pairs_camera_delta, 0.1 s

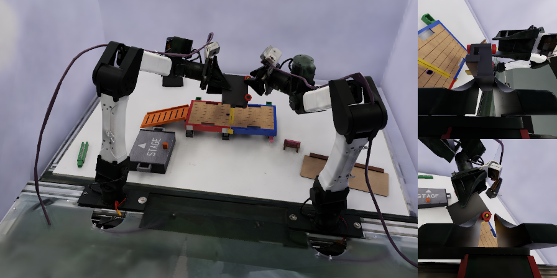R 134 -199 1221, -81 -40 43, 55 -77 33, 32. L 61 -166 1233, 98 21 3, 11 -34 -93, 29. Camera 863, 0 -77 -63

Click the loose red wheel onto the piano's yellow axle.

R: position x=+1 y=+1 z=-7 rotation rx=+0.0 ry=-0.6 rz=-0.5 grip=+2 | L: position x=-4 y=-12 z=+0 rotation rx=+0.1 ry=-1.7 rz=-0.9 grip=-14
